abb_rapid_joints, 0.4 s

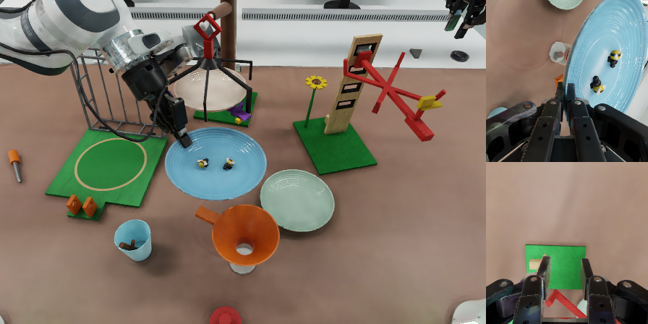R joints -47 1 47 -101 -1 102 78, 569 -522 382, -1 0 -100, -97 -25 1, 30. L joints -10 5 -26 -123 -45 113 29, 328 103 251, -48 -50 -72, -45 -56 69, 3. Camera -134 6 728, 65 -4 -76, -2 -100 3
T_ROB_R: MoveAbsJ [-46.6,0.8,46.7,-100.9,-1.5,101.9,78.0], vmax, fine, tool0;
T_ROB_R: g_MoveTo 30.1;
T_ROB_L: MoveAbsJ [-10.3,4.9,-25.9,-122.6,-44.8,112.7,28.7], vmax, fine, tool0;
T_ROB_L: g_MoveTo 2.8;

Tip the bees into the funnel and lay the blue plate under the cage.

T_ROB_R: g_MoveTo 29.8;
T_ROB_L: MoveAbsJ [-9.9,5.2,-25.8,-126.9,-47.2,115.4,36.0], vmax, fine, tool0;
T_ROB_L: g_MoveTo 0.1;
